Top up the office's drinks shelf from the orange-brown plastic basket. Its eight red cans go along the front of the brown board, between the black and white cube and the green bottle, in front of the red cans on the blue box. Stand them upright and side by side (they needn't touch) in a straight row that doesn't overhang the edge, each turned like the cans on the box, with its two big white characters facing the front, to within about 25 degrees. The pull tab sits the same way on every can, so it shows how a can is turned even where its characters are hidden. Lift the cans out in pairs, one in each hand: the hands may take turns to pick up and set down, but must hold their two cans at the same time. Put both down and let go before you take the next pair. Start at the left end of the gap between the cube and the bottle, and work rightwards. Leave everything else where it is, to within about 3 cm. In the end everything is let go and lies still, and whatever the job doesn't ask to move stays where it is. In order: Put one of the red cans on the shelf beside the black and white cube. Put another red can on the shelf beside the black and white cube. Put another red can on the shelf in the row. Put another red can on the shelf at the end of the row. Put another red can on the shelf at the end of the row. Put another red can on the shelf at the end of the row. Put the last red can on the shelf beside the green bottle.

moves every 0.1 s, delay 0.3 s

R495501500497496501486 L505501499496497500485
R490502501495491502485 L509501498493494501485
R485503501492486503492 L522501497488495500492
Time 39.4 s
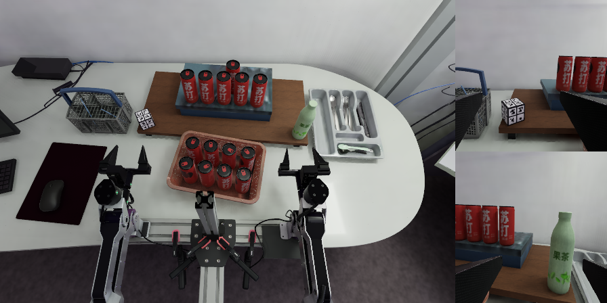C561 R565682353500503600600494500089 L418679354501495600600498499089

R483505502489483503500 L525503497484492499500
R481506502487481500500 L533506498480492499500
R479507503487479498500 L535508498477490500500
R477507503487478497500 L535507498476489500500
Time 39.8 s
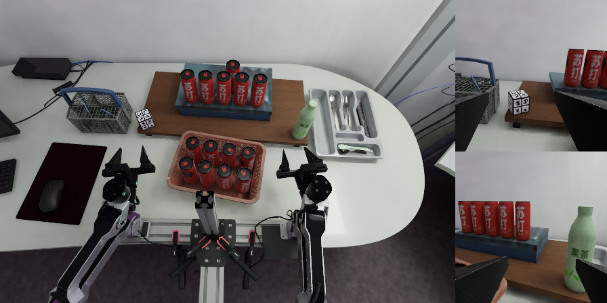C561 R559683354482510598598498518075 L421680353488506599599496512075

R476509503486478495500 L535505498476487500500
R475508503487477494500 L536504498476486499500
R474506503488476493500 L537505498477485498500
R474507503488476492500 L536505498478486496500
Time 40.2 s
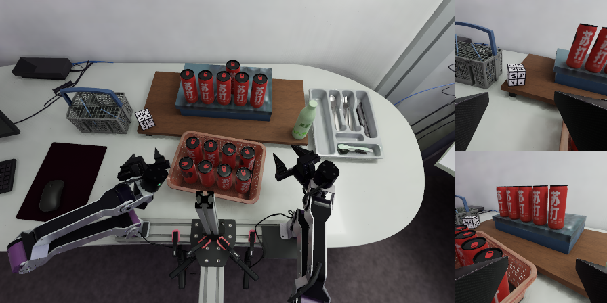C561 R550686354455527585588499547075 L431685350476535590596493528075

R473506503489475492500 L534505498480487494500
R473506502490475491500 L532504498482486491500
R473506503490476490500 L532504499482486489500
R476505503492478491500 L531505499483485488500
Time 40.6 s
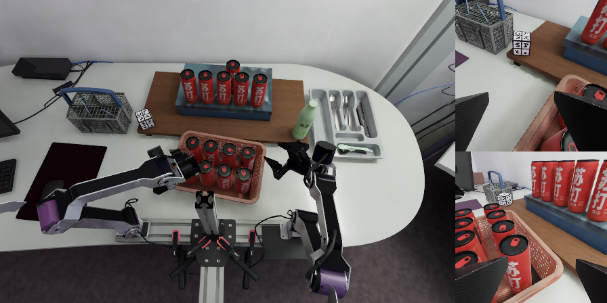C561 R539689355434545561567498574075 L444688348463563568587498549075

R478505503494480491500 L530505499485485487500
R484504503496485493500 L527504500487487488500
R487502502497489495500 L523503500489488489500
R493501501499494497500 L517502501492491492500
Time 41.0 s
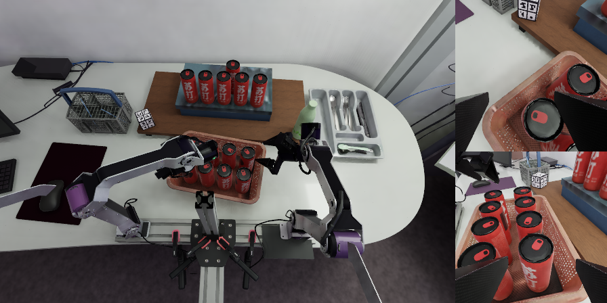C561 R529691355426559532539500592075 L456691345465584542575499566075

R497500501 L513501501495493494500
L506500501497496496500
L502499502
L500498502
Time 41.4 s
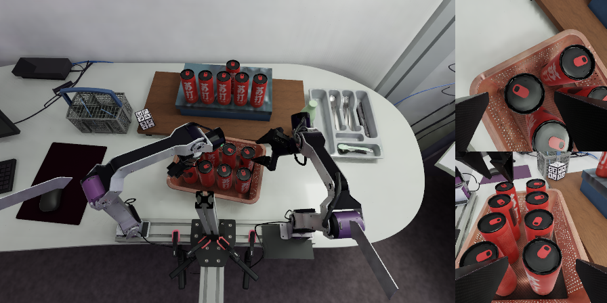C561 R525692355426564520527501596075 L465693344472593524565499576075

L500498501
hold
hold
hold
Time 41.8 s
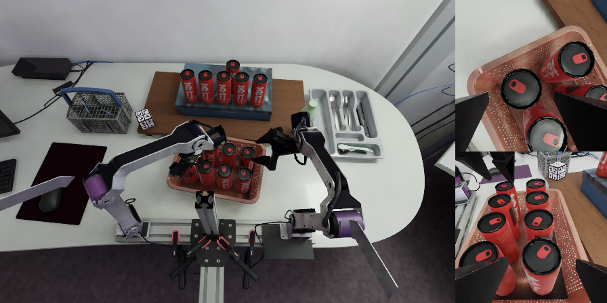C561 R525692355426564520527501596075 L466693344474594522563499578075

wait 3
R492509502 L497509502
R485519504 L494519504
R484526502 L492526504
R486530501 L493528502
R491524500 L495522501
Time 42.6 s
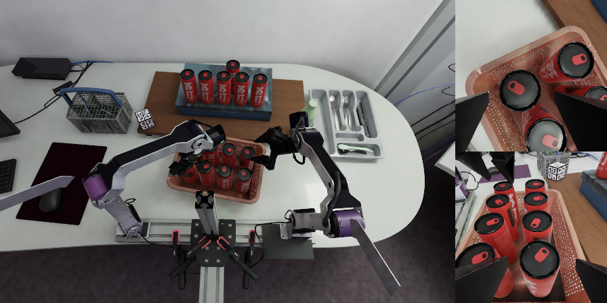C561 R523693357426564521527499596075 L465694345474594522563499578075

R495518498 L496515501
R498510499 L498509501
R499506499 L499505501
R500503499500501500460 L500502501501500500460
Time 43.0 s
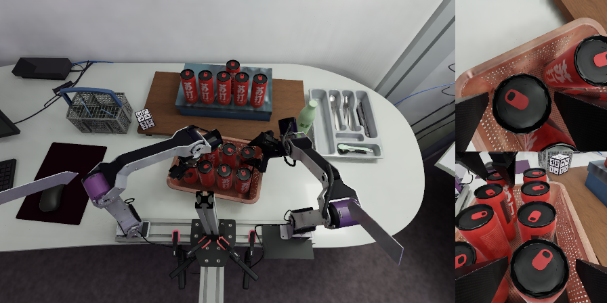C561 R519702358426564520526499597075 L463703346474594521563500578075

R500502499500501500460 L500501501501500500460
R500501499500501500460 L500501500501500500460
R500501499500501500460 L500501500500500500460
R501492499500500500460 L500492500500500500460
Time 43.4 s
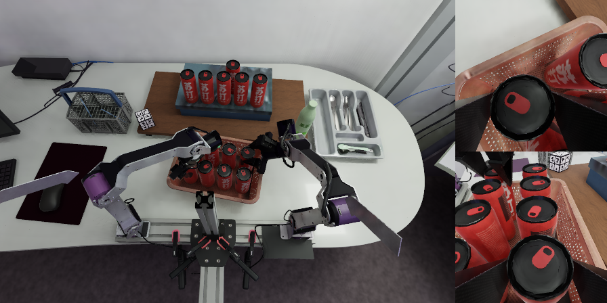C561 R518704358426565520526500597058 L463705346474594521563500578058

R501482499499500500460 L500484500501500500460
R501464502500501500490 L499468497500503499490
R499447508503502502490 L500455497501507497490
R500433518505504502490 L499446498501516496490
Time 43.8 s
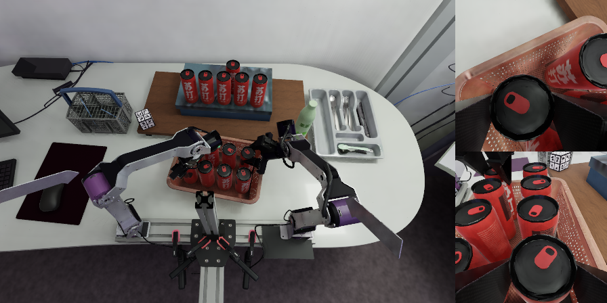C561 R519704357427566519527501596055 L463704346473594520563501578055

R502428522505505502490 L498445499501523496490
R499437530505508501490 L494451505502524496490
R495449535505509501490 L490458512503523496490
R484466539504510501490 L485470518504523497490
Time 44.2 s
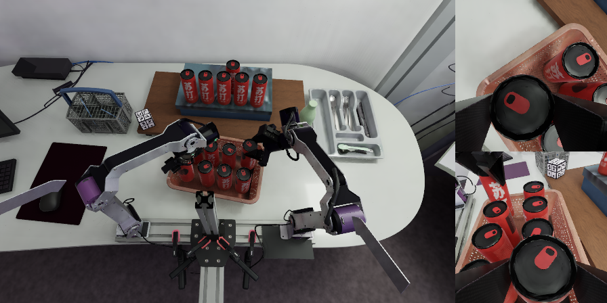C561 R519688359429568519530504595055 L462690344477595522575504566055

R474477540502511501490 L483478520504523498490
R457486540503511502490 L481486524504523498490
R445492540504512502490 L480492526503523498490
R436499535504511502490 L478496528503522498490
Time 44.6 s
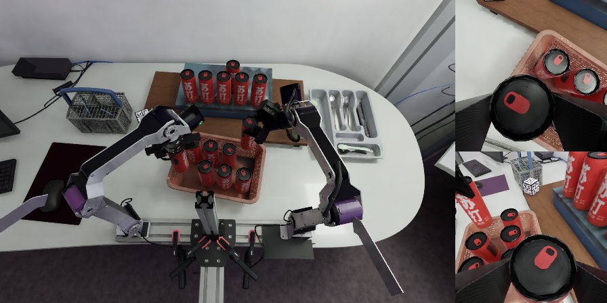C561 R517673372434568532546502589055 L457677349488595528595503533055

R434502533504511502490 L478498529504523498490
R433505531503511502490 L478500531504523498490
R432506530503511503490 L478502532503522498490
R438505527503510503490 L480504535502522498490
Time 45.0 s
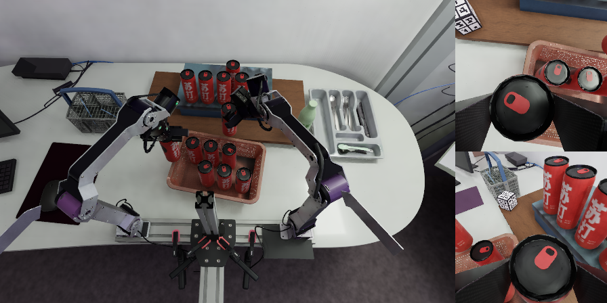C561 R498674387443568546563500578055 L450676360500595531600502495055

R443504524503509502490 L482505538502522499490
R457500520503507502490 L485505543502523499490
R466497515503504503490 L488506545502523499490
R482492509503502503490 L492507548501523499490
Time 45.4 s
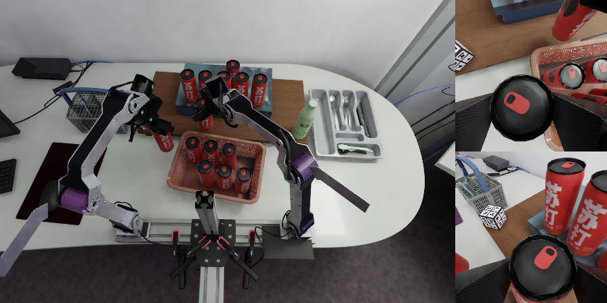C561 R476680398452568555575500566055 L442679371514595530591500459055

R492488505503501503490 L494508549500524499490
R498485504503501503490 L497507547501521499490
R498484503503501503490 L498506544501518500490
R498485503503500503490 L500503533501514500490
